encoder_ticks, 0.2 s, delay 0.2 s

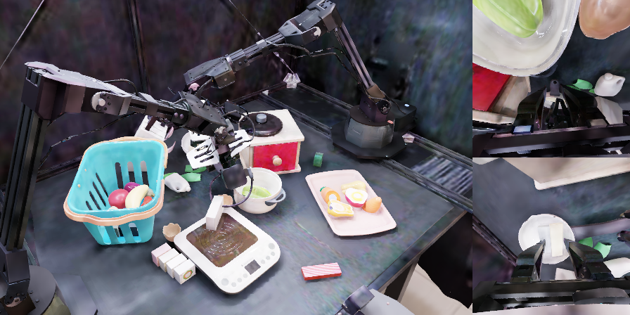R joints -27 34 -12 -12 74 -169, 256 -63 30, 12 -19 -97, -81 54 -21, 38. L joints 9 27 5 29 40 91, 144 -41 40, 36 -30 -88, 27 94 -21, 29. Camera -493 421 624, 63 -51 -58, -63 -78 0
1740,2437,1909,1915,2889,131,38,2148,2356,2107,2379,2498,3082,29

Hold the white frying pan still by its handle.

1743,2450,1912,1920,2884,137,39,2146,2360,2108,2383,2496,3077,21
